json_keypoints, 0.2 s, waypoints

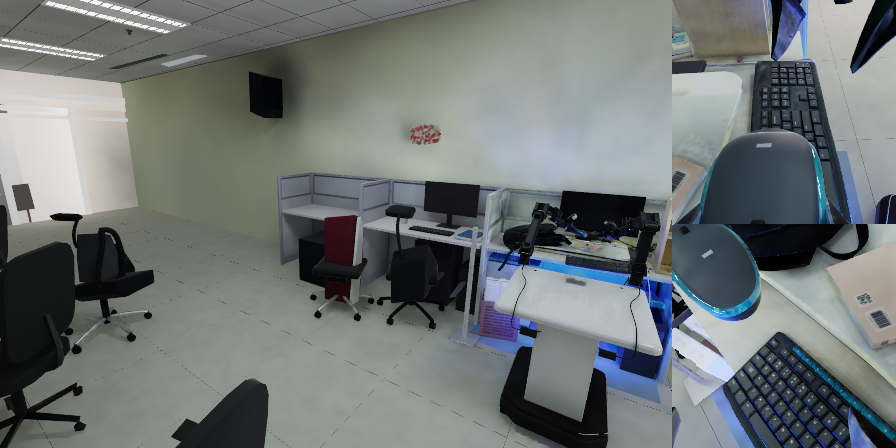R 368 -125 220, 45 74 -51, 75 -62 -23, 85. L 413 27 232, -3 -90 -44, -100 3 -1, 59. Camera -2638 73 901, 79 56 -24, 58 -82 0
{"right": {"points": [314.5, -213.1, 280.9, 328.8, -92.3, 232.1, 408.1, -157.2, 208.2]}, "left": {"points": [416.4, 135.2, 284.8, 373.8, 28.7, 231.9, 452.6, 26.1, 232.5]}}

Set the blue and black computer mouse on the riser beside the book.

{"right": {"points": [335.9, -204.6, 291.6, 330.3, -83.1, 242.2, 423.0, -132.2, 225.3]}, "left": {"points": [416.5, 135.4, 285.1, 394.3, 28.2, 232.3, 432.4, 26.9, 232.6]}}
